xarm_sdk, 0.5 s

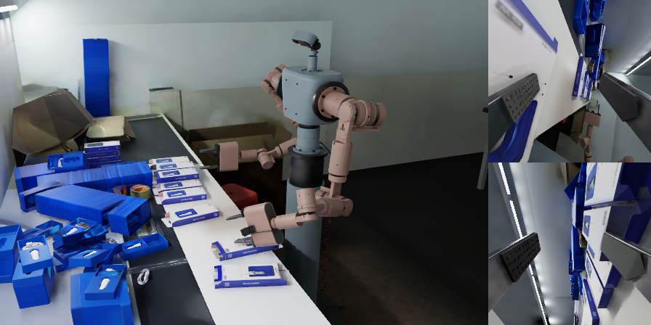R 415 -333 113, 100 -3 1, 1 0 -100, 81. L 479 357 79, 53 -74 -41, 23 -33 91, 82. Camera 944 1739 874, -32 -88 -34, -94 34 0
right.set_servo_cartesian([415.2, -333.3, 112.8, -89.7, -0.1, -91.6])
right.set_gripper_position(841)
left.set_servo_cartesian([479.1, 357.1, 79.1, 114.1, -0.3, 35.7])
left.set_gripper_position(846)

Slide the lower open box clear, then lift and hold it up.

right.set_servo_cartesian([415.2, -333.3, 112.9, -89.7, -0.1, -91.7])
right.set_gripper_position(847)
left.set_servo_cartesian([472.3, 359.5, 76.9, 114.3, 0.0, 35.6])
left.set_gripper_position(849)
